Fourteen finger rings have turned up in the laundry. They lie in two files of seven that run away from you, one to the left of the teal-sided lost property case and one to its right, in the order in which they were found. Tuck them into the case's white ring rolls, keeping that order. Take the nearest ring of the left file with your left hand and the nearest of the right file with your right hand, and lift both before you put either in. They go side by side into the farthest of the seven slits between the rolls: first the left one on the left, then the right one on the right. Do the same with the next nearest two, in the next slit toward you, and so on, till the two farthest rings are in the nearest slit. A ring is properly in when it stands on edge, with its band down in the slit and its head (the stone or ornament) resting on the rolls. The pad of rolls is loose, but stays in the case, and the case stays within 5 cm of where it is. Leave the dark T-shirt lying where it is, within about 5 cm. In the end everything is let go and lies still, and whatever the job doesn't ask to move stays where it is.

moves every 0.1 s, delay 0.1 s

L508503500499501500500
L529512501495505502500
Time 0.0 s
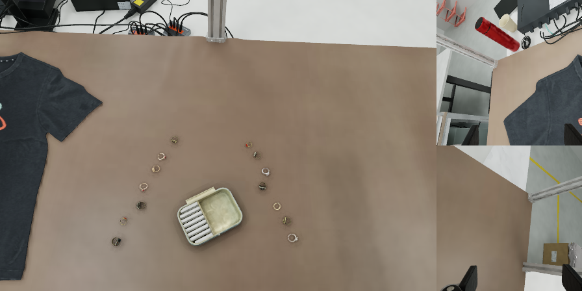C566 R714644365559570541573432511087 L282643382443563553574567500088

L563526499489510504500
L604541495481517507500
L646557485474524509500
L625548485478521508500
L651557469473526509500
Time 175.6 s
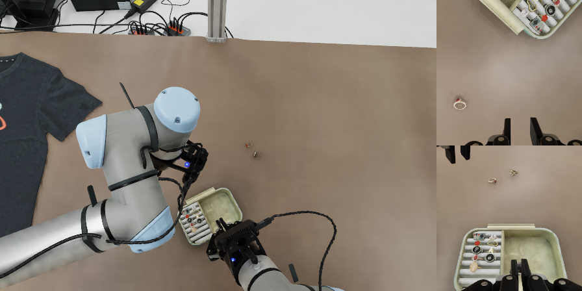C566 R503691281467570563588500547008 L462684311468595500465488407024

R492506499 L486509518521502519500
R492506499 L486509518516502514500
R492506499 L487509517510501509500
R492506499 L487510517506501505500
R492505499 L487510517503500503500
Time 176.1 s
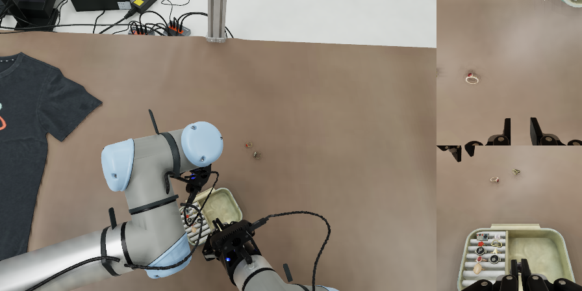C566 R501692281467571563588500547008 L458687317454587517464499407024

R491505500 L487511517
R491505500 L485512518
R491505499 L484512518
R492506499 L484512518
R492506499 L484512517
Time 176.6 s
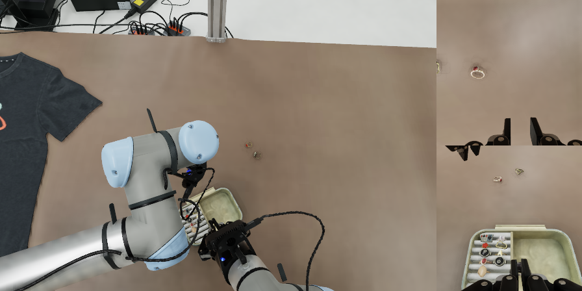C566 R499693281467571563588500547008 L454690321453586518464500407024

R492506499 L484512517
R492506499 L484511517
R494505499 L487509514
R494504499 L488508513
R494504499 L488508512
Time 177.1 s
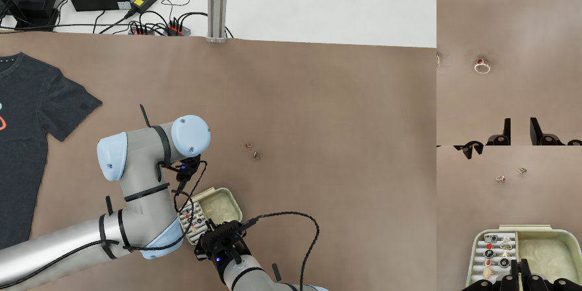C566 R497695281467571563588500547008 L451693326453586518464500407024

R495504499 L489507511
R495504499 L489507511
R495504499 L490507511
R495503499 L490507510
R495503499 L491506509
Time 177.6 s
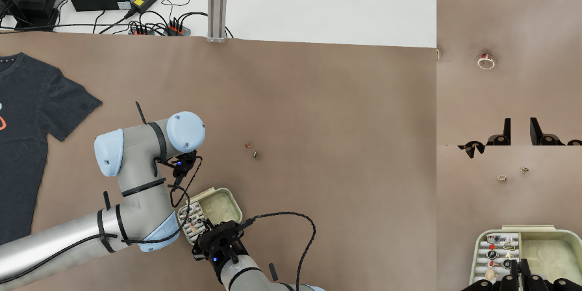C566 R495695282467571563588500547008 L448695329453586518464500407024

R496503499 L491506509
R496503499 L492505508
R497503499 L492505508
R497503499 L492504507
R497503499 L493504506
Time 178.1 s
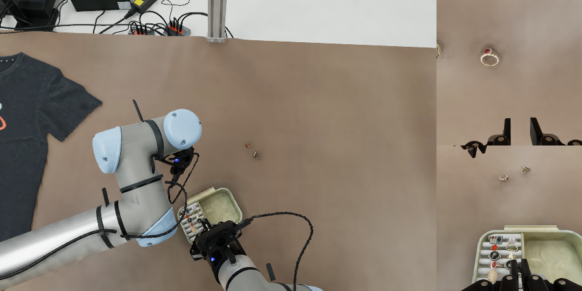C566 R494696282467571563588500547008 L447697331453586518464500407024

R497503499 L493504506
R497502499 L494503505
R498502499 L494503505
R498502499 L495502504
R498502499 L495502504
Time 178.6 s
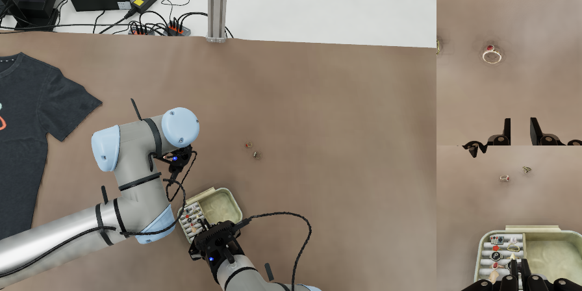C566 R494696282467571563588500547008 L445698332453586518464500407024

R498502499 L495502504
R498502499 L495502504
R498502499 L495503504
R498501499 L494503504
L494503504
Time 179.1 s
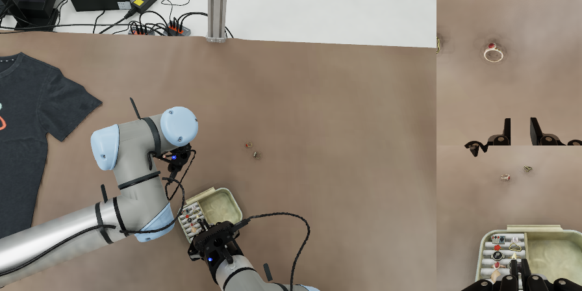C566 R493697281467571563588500547008 L445698333453586518464500407024

R499500500 L494502504
R499500501 L495502504
R499501501 L495502504
L495502504
L496501503
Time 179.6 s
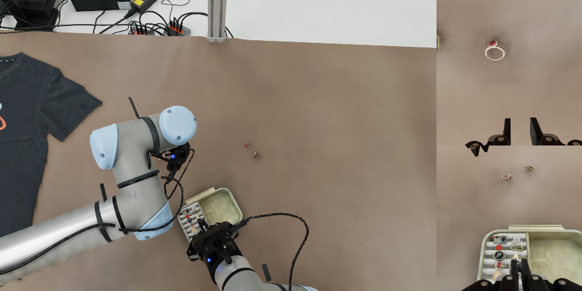C566 R492697281467571563588500547008 L444699334453586518464500407024

L496501502
L497501502
L497501501
L497500501
L498500501
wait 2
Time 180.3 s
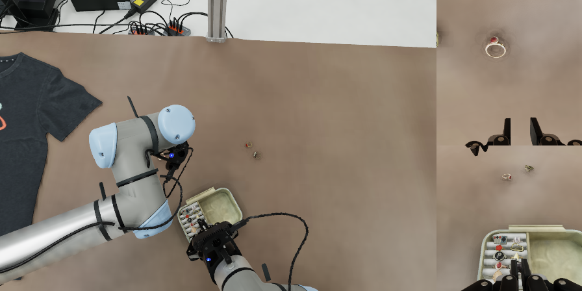C566 R492697281467571563588500547008 L443699334452586518464500407024

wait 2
R500501499
R500502499
R500503499
R500504499
R500504499
R500504499
R500504499
R500504499
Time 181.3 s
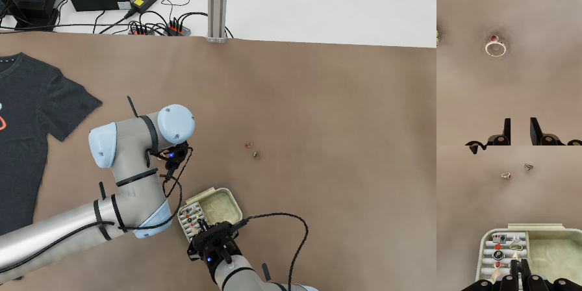C566 R493698282467571563588500547008 L443699334452586518464500407024

R499504499
R499504499
R499504499
R499504499
R499504499
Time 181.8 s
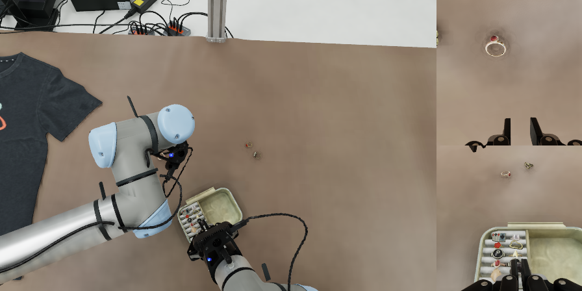C566 R493699282467571563588500547008 L443699334452586518464500407024

R499504499
R499504499
R499504499
R499504499
R499504499
